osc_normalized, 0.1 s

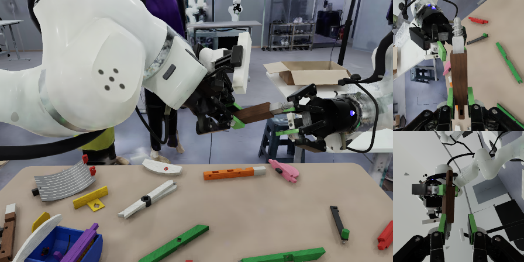R 412 -170 342, -45 88 12, -49 -14 -86, 35. L 398 -83 357, 41 -65 -64, -77 13 -62, 20. Camera -90 -28 567, 90 3 -44, 3 -100 -2

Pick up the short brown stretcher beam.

[-0.005, 0.020, -0.010, 0.091, 0.075, 0.028, 0.19, 0.000, 0.000, 0.000, -0.002, 0.003, -0.001, 0.99]
